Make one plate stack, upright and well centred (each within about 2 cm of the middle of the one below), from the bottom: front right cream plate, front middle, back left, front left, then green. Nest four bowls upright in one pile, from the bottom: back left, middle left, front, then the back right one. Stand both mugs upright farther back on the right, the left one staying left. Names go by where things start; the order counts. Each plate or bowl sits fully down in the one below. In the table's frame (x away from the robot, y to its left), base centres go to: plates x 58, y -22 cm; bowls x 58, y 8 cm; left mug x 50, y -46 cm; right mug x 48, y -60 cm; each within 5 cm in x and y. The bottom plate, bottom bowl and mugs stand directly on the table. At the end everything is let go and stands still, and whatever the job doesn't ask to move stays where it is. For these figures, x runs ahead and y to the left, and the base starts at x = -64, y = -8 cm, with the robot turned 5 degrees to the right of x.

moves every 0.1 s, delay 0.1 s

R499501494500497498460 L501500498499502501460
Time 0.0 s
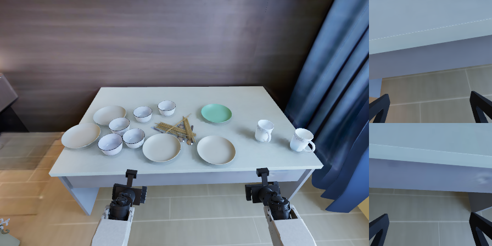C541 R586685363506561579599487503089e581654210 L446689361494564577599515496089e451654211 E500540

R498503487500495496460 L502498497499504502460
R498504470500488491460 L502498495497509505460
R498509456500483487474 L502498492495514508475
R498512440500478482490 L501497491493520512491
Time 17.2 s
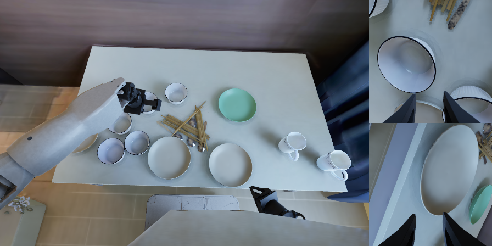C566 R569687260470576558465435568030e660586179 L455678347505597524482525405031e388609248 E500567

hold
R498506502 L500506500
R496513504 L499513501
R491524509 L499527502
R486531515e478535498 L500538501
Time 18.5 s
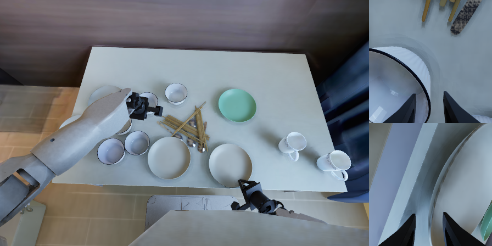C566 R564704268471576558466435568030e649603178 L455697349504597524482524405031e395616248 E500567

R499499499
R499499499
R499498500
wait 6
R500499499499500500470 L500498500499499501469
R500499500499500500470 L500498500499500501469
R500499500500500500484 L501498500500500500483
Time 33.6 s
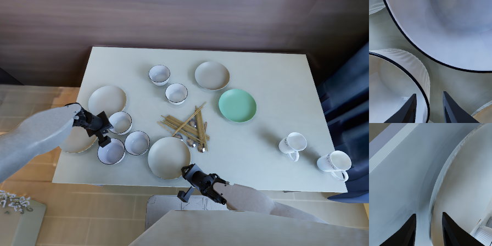C566 R503704282449576541441435547029e621633206 L417697328521597512417524450029e369590234 E500567

R500499500500500500471 L500499500500500500470
R500499500500500500471 L500499500500500500470
R500499500500500500485 L500499500500500500484
R502501499
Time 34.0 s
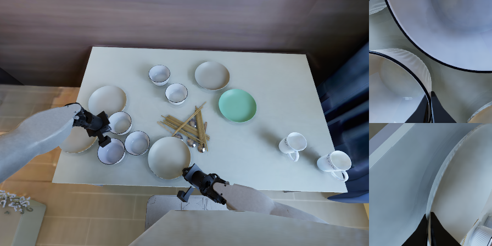C566 R503703282449575542441434547003e621633206 L417697328521597513417525450004e369590234 E500567

R503501499
R502500499
R504498500 L500497500
R505495500 L500495499
R512484501 L502488499
R518475502 L504482498
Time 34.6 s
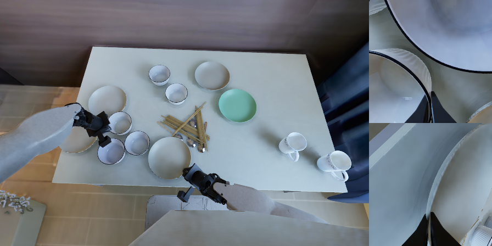C566 R504702282449576541440435547003e623632206 L418697327520597512417523450004e369590234 E500567

R522459505 L510475503501498499497
R520446507 L509472509501496500497
R512443514502502502498 L515470521502493500497
R508449522502504502498 L522470529502491499497
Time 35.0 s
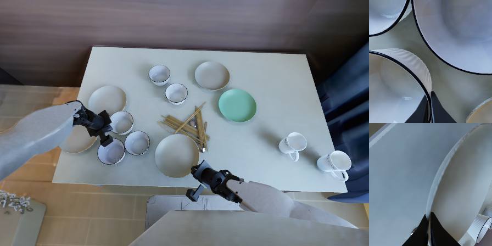C566 R513687283451578539439437549003e631627208 L421690327519598512419522445004e369589235 E500567

R507464538502508503498 L528475538502488499497
R509474553503512503498 L535480542502487498497
R512485564503515502498 L539484544502487498497
R512491566502515501498 L536484544501487498497
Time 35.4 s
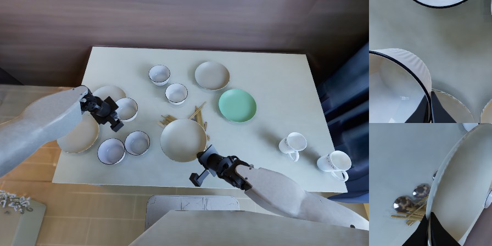C566 R519679300458578546447437557003e630628213 L431684341515598516430522432004e375595242 E500567

R511492567502515502498 L534483546501486498497
R512491569502515502498 L533482547502486498497
R512490570503515502498 L534483547502486498497
R511491569503515502498 L535485545502486498497
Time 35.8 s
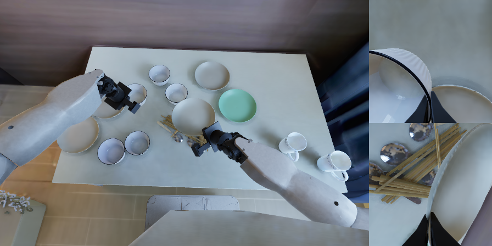C566 R526680325469578553460438567003e622632222 L442680357511598518445522419004e386603253 E500567

R511491569503516502498 L536486545502486499497
R512491569502516501498 L535487546502486499497
R512490570502515501498 L535487547502486499497
R512488571503515502498 L535486547502486499497
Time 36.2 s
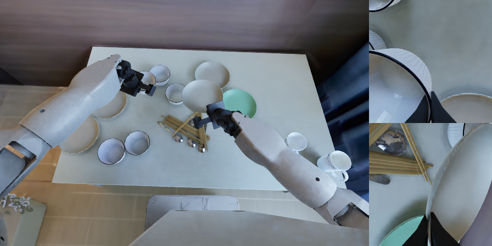C566 R533680349481579558475439575003e612635233 L454678372508597521463522410004e400609265 E500567

R512491570504515502498 L533487545502487499497
R511496568503515501498 L533488544502488499497e546505532
R509504563503514501498 L528492537501490499497e542503527
R509510559503513501498 L525497531501491499497
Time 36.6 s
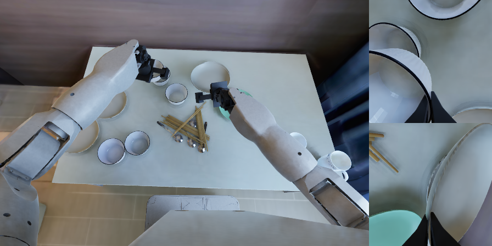C566 R539682374493578562491438578003e600636247 L464676387504597523480523405004e415611276 E500567

R506514545503509501498 L517502520501494499497
R502515532502506501498 L510503515501496499497
R499509518502503501498 L506503508
R498505509 L500501506
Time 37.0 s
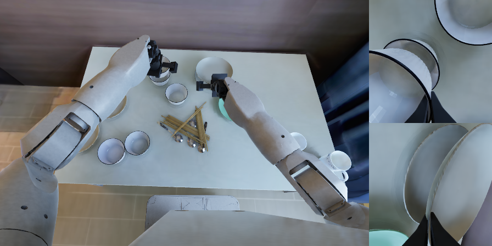C566 R543691386500579562499438579003e591635255 L471680392504597522486523404004e424613281 E500567

R497496506503500501498 L499497504
R499493506503501500498 L499495504
R499492506503500500498 L499495504
R499492506 L499495504
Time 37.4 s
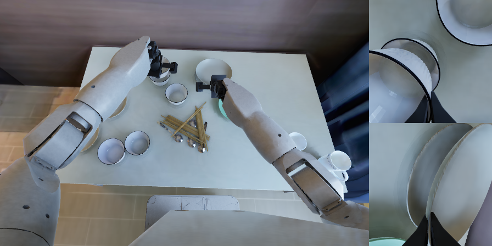C566 R542693386500579562499438579003e589635255 L470680392503597522486522404004e425613281 E500567

R499492505503500501498 L499495504
R499492505503500501498 L499494504
R499493504 L499495503
R500496502 L500495502
R500496502 L500497501
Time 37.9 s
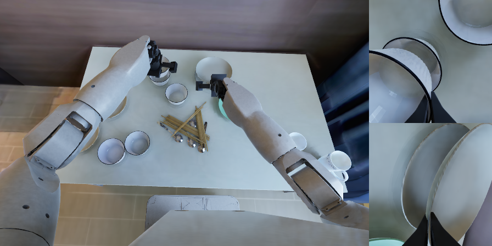C566 R542691387499577563499437577003e589635255 L470680393503597523486523404004e425612281 E500567

R500497501 L500498500
R500498501
R500498501
hold
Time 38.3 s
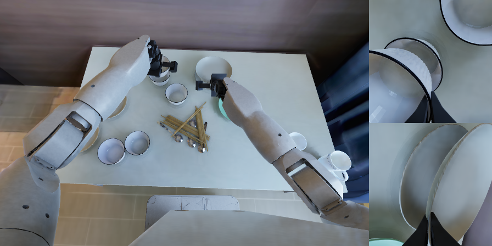C566 R542691387499577564499436577003e589635255 L470679393504597523486524404004e425612281 E500567

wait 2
R500502499 L499503500
R499505498 L499507500
R499512496501500499498 L498518498
R497518494 L497528496
R496519494 L499530495
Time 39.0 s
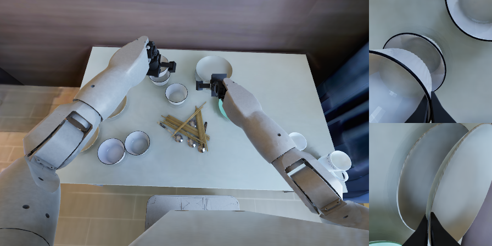C566 R542692388500575566499434575003e588635255 L467683395503597525487526404004e426613281 E500567

R497518493500500500498 L503529494
R498512496 L503519495
R498508496 L503511496
R498504497 L502503499
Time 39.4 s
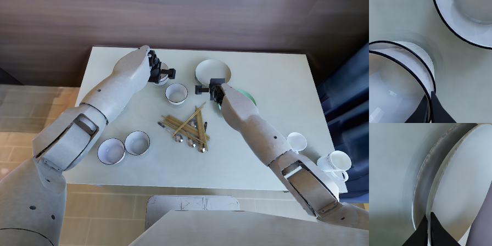C566 R542699386500576565499435576003e586636254 L468692393503597523487524404004e429615281 E500567

R498500499
R498500498
R498500498
R498500499
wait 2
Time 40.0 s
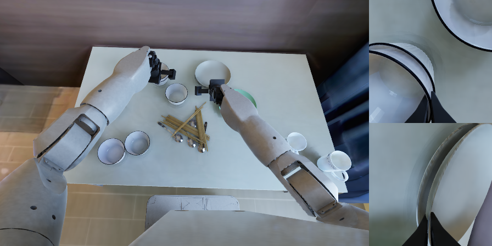C566 R542699386500575566499434575003e586636254 L468692393503597523487524404004e429615281 E500567

hold
hold
hold
R500499500500500500514 L500499500500500500514
R500498500500500500512 L500499500500500500513
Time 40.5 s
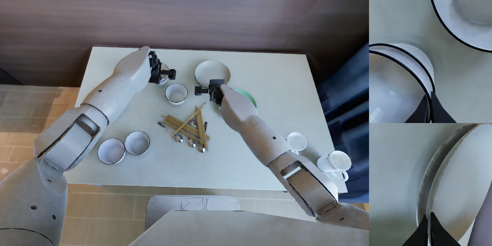C566 R542699386500575566499434575004e586636254 L468692393503597523487524404005e429615281 E500567

R500499500500500500509 L500499499500500500510
R500499499
L500501498
hold
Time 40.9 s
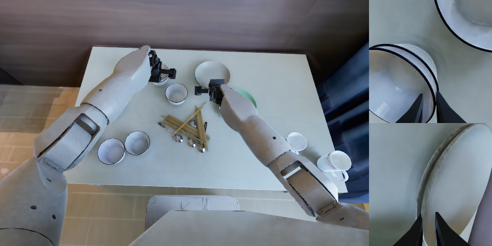C566 R541698386500575566499434575013e586637253 L468691393503597524487524404015e429615281 E500567

R501496496 L499499499
R501493493 L500497498
R504485483499501501500 L499490497
R510480474 L499483496
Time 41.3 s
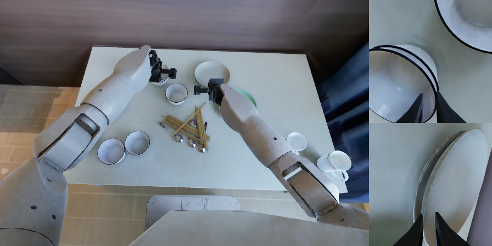C566 R540695384499575566500434575013e589637250 L470690393504597524486525404015e428615280 E500567

R523476464497504503500 L493478491501498500500
R536477459495507506500 L485477486502496501500
R551482457493510509500 L478482477503493501500
R559488456492512510500 L475487471504491502500
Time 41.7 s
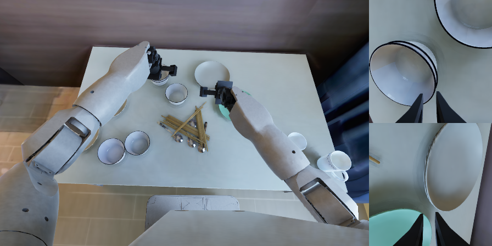C566 R550684370496578562512439578013e600638239 L468680389503596528490528405015e420615275 E500567

R561492455491513511500 L470497464506488502500
R559493453490512512500 L466504460507487503500
R558492453490511512500 L464510456507486503500
R558491454491512512500 L462512454508485503500
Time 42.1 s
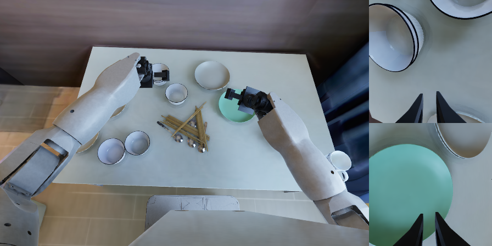C566 R574680354492584553536453581013e613637223 L457679376495592538506538408015e408618261 E500567

R558492454491512512500e520492454 L464511454508485503500
R556493453490512512500 L463511453508484503500e484514442
R554493452489512513500 L463511451508484503500e490516438
R554492453490512513500 L462512450510483503500e496518433
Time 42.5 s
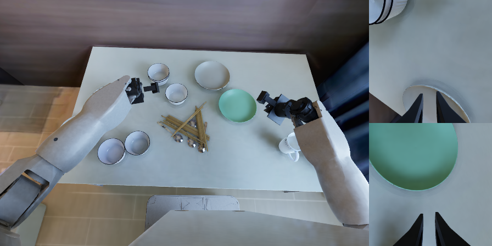C566 R597675338484588545557471577013e621633207 L444681364484587546521549415015e401622244 E500567

R556492455490512512500 L461514444510481503500e501519427
R556492455490512512500 L458516439511480503500e512524417
R553493456490511512500 L458517441510480503500e524528415
R551494457490511511500 L460519442510480503500e533529416
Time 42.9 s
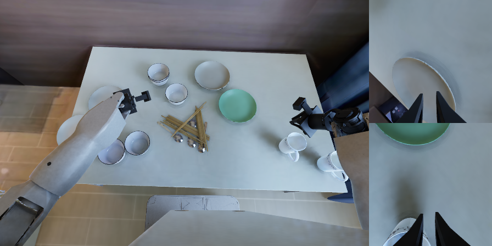C566 R619670322474589538573492568013e626629194 L434683354475582552531557424015e402627228 E500567

R541501466492509509500e501494480 L467522446509483502500e539528423
R532506474494507507500e496498486 L471524450507485501500e542525431
R514510484496504505500 L478523460504489501500e540521445
R503510492498501503500 L487520470502492500500e537517460
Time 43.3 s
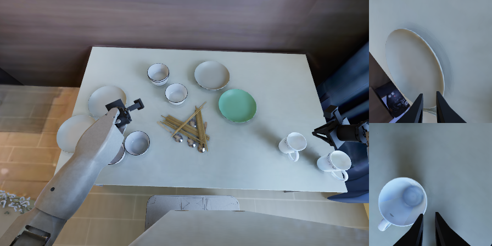C566 R634670312470589534580504560013e627627188 L425687344466576555540564435015e410634213 E500567

R499505496 L499515481500497499500e524510478
R499501499 L507509492
L503499500
L498496502
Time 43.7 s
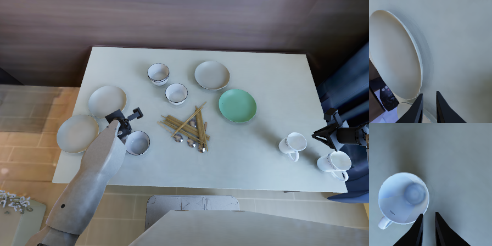C566 R634671311469589534580505560013e626627188 L426692338466577553542563435015e417637205 E500567

L498497502
L498497501
L499497501
L499498500
L499498500
hold
R498505501500500500521 L496502505499499500515
R497510503500501500521 L492506509499499500515
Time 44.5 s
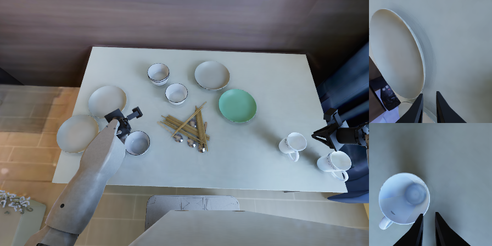C566 R633672311468589533579505561021e626628188 L425692339465577553542564435021e418638206 E500567

R495522507500501500512 L486513518500499501509e524509511
R494529510 L484521523e532512515
R495528510 L490527520
R496524508 L500528516499500497500
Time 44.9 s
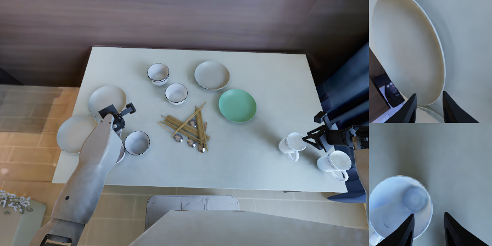C566 R630683313468589533579507560033e623630190 L417698347463576553541565436029e423640211 E500567

R499514506 L499516510
R501507504 L500509506e519505506
R502501503 L501503503e517504501
R502499503 L506503500
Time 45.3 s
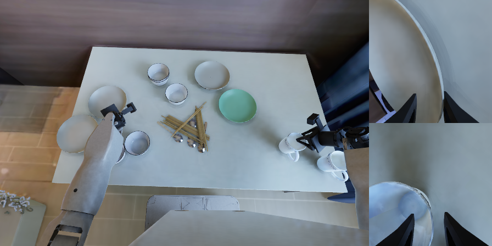C566 R629688314468589533580507560033e620632191 L414701350462575554542566437029e428642214 E500567

R501498502 L510505498
R502498502 L505503498
R501498501 L504502499
R500498501 L504502499
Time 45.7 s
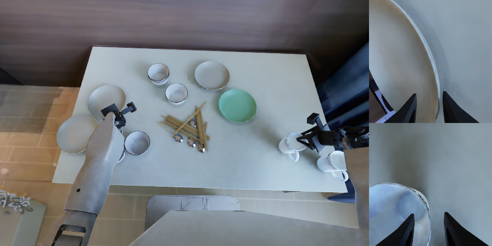C566 R630688315468589533580506560033e620632192 L415702350463576553542565437029e430642214 E500567

L503501499
L503500499
hold
hold
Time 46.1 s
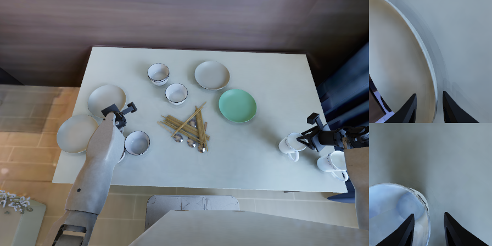C566 R630688315468589533580506560033e620632192 L416702350463576553542565436029e430642214 E500567

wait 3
R501499500500500499467 L501501498500500500470
R500499500500500499467 L502503496500500500470
R500499500500500500481 L502502497500500500484
R500498500500500500493 L501501498e506501498
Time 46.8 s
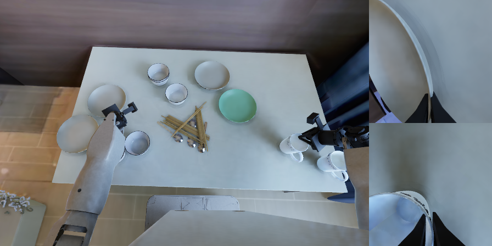C566 R630688315469589533580505560008e620632192 L417702350463576554542565437003e431643214 E500567

R500497499500500500493 L501497498e507501498
R500496499500500500493 L503494498
R500490500 L505483498499501500497
R500483501 L505472500499502500497
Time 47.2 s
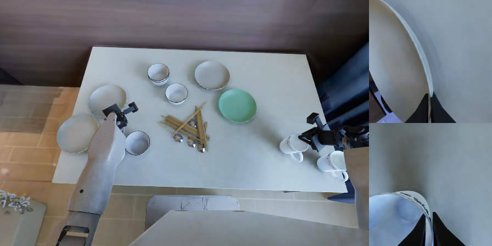C566 R630687315469589533580505560008e621632192 L419700350465577553543564436003e432643214 E500567

R497477506 L515460506500505501497e500499499
R498473511 L519450513502507503497e502499503
R497473522 L533451517503509501497
R494473531 L547454521503512500497
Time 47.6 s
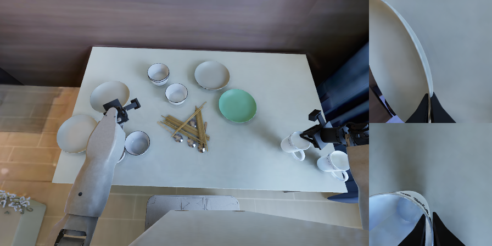C566 R629681317469590532580506559008e622631195 L428687351470579554537562431003e431643214 E500567

R493477541e501503538 L550459523502513501497
R492482546e497504544 L546460524502513501497e507499522
R491485550 L546467527503513502497e512500524
R489486551 L551475527504513501497
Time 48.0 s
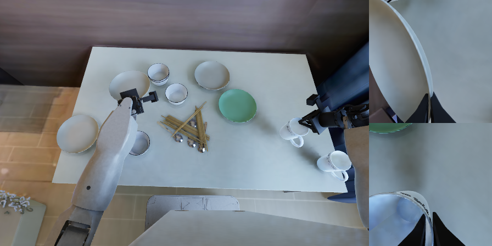C566 R626676333470590532580505560008e623632209 L447675358480578559523563426003e433643221 E500567

R489486551 L563487525502515500497
R491485551 L563492525501516500497
R492484551 L558493526501515500497
R491485551 L558491528502515500497
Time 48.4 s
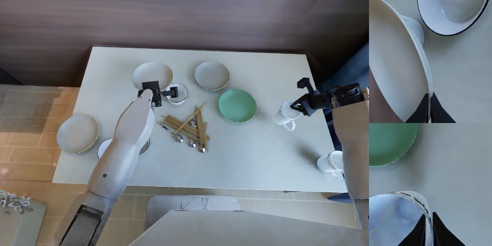C566 R621675351470590532579505560008e620632227 L474674366494578562506562422003e440643231 E500567

R490485551e484495550 L558491528502515500497
R489485551e482494550 L560492528502515499497
R486487551 L561492527502514499497
R485490550 L561492527502514500497e521490537
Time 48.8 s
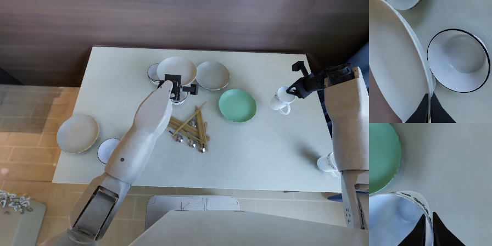C566 R618673369470590532580506560008e615630245 L498674374508578562490562423003e448641243 E500567

R489494547 L561498527502515500497e521488537
R491498544 L558501528502515499497
R492503536 L551510526501512499497
R493507529 L548518522501511500497
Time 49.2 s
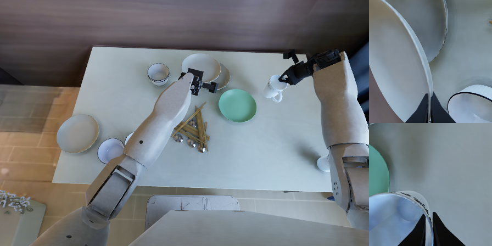C566 R615675385470590532580505560008e610626260 L521678383521578560475563427003e457638254 E500567

R494508519 L537521516501509500497
R495507513 L527521511501506500497
R497503507 L512514507
R498500504 L503507506
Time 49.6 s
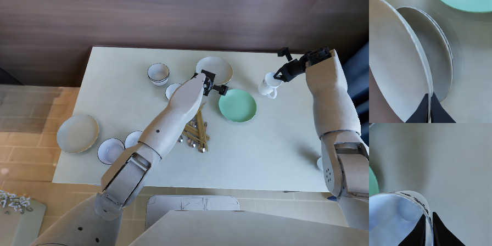C566 R613680389470590532580506560008e606624266 L533688385526578557467563429003e465635260 E500567

R500497503e494500502 L500500504
R500495503e495499502 L500496504
R498494503 L501494504
R496494503 L501494504
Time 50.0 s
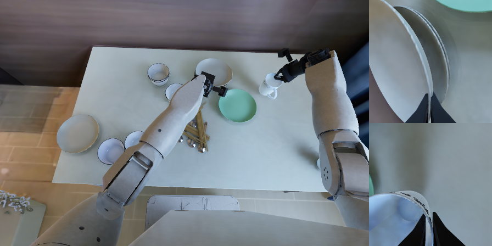C566 R614681389470590533580505559008e605624267 L532689386526578557468563429003e465635260 E500567

R497494502 L501494504
R497493502 L500495503
R499494502 L499497502
R500496502 L499498501
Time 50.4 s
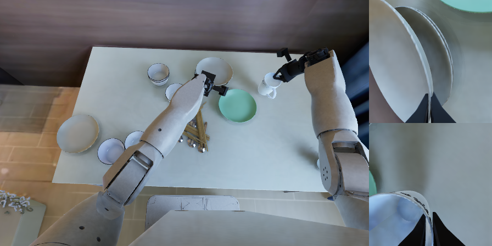C566 R613680390470590533580505560008e604624267 L533688386526577558468563430003e466635261 E500567

R500497501 L499498501
hold
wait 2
R499504501 L499503501
R498508502 L499509501
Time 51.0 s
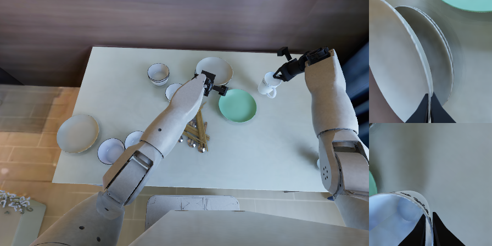C566 R613680390469589533580505560008e604624268 L533688387526577558468564430003e466635261 E500567

R497514503 L499516501
R496516504500500499493 L499521500500501500497
R497512503 L500516499
R498506502 L500509499
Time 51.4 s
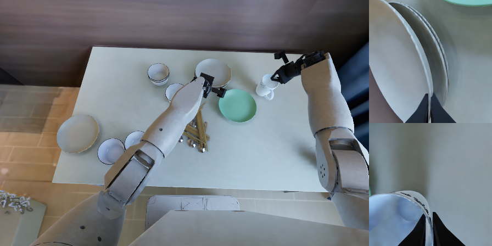C566 R612686391470590533580505560008e602623269 L532695387526577558467564431003e467635261 E500567

R499501501 L501502500
L503500499
R501499501 L503499499
R501499501 L502500499
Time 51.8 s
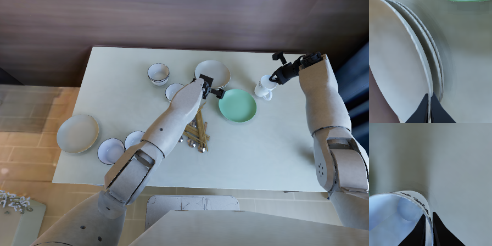C566 R611687391470590532580505560008e602623269 L532696388527577558467564431003e467635261 E500567

R501499501
hold
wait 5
R500499500500500500519 L500498500500500500514
R500498500500500500519 L500499500500500500511
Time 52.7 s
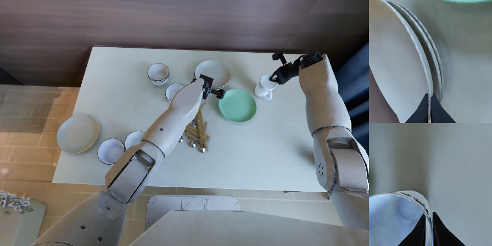C566 R612687391470590533580505560009e602623269 L532696387527577558467564431004e467635261 E500567

R500498500500500500516 L500499500500500500509
hold
R501502498
R500502498
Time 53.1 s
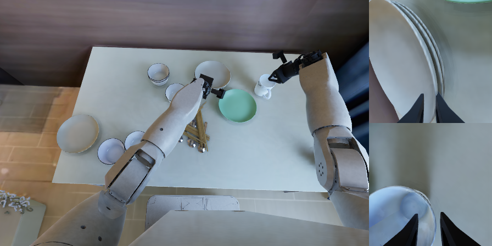C566 R611686392470589533580504560024e602623270 L532696388527576559467564431013e467635261 E500567

hold
R500498499 L498496496
R501496499 L497494493
R502488497 L490485485
R504481496 L482481476499499500500
R509475491 L464482466499497501500
